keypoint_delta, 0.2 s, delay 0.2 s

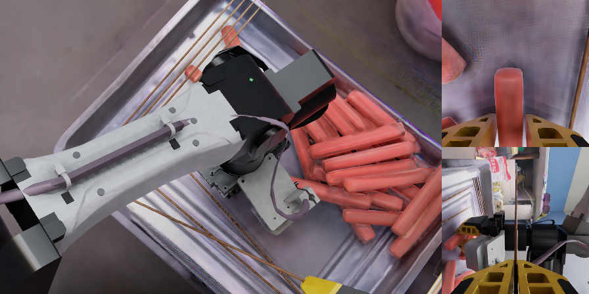R 93 619 16, -76 1 65, 0 -100 1, 1. L 20 735 166, 0 100 -4, -76 -3 -64, 20. Camera 1001, 0 97 26, 100 0 0

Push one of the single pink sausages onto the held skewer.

R500500500500496500500505500 L500500500506501505494500495
